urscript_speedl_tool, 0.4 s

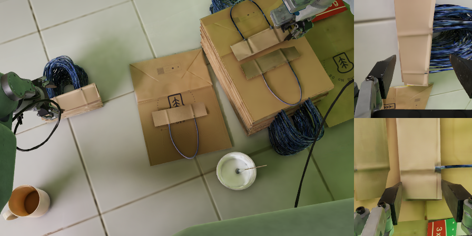R 279 1016 518, -15 99 5, -42 -11 90, 47. L -321 1085 352, 17 94 28, -34 -21 92, 66. Camera 1201, 0 96 26, 100 0 0

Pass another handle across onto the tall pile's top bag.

speedl(in_tool([0.001, 0.001, -0.003, 0.00, -0.01, 0.00]), a=5) # right
rq_move(107) # right
speedl(in_tool([0.000, -0.015, 0.058, -0.01, 0.01, -0.02]), a=5) # left
rq_move(87) # left
